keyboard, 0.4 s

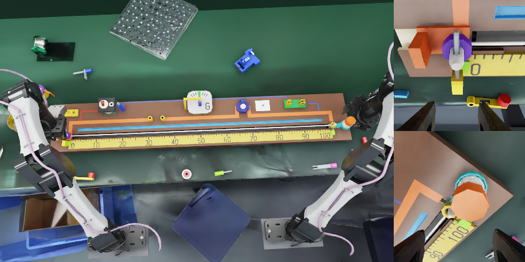R 552 971 318, -9 100 0, 61 6 -79, 56. L -496 982 252, 2 96 -28, 100 -1 3, 33. Camera 1084, 0 96 27, 100 0 0

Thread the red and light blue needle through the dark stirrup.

R> f1 L> x1
